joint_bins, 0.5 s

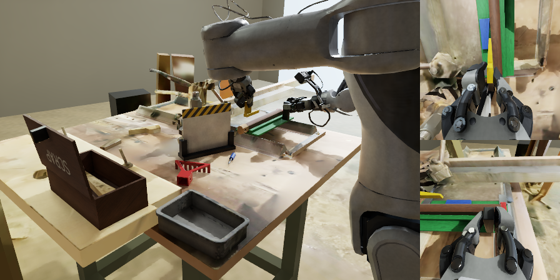R joints -153 34 107 -128 40 40 -65, 437 -266 105, 96 5 -27, 5 -100 0, 20. L joints 0 -80 -8 -62 11 -40 -59, 486 -83 142, -1 -49 -87, -100 2 0, 10. Camera -155 789 427, 64 -67 -37, -73 -69 0

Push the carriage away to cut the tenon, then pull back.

128 128 128 128 128 128 128 0 137 125 131 136 141 122 142 0
